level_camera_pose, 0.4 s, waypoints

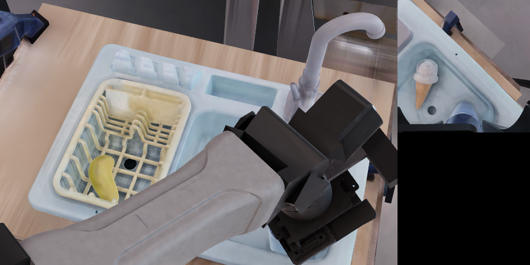R 103 660 274, 33 91 23, 47 5 -88, 59. Camera 748, 0 85 52, 100 0 0
R526665318533591523547505412059

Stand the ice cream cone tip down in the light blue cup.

R523661317532592522547505412060
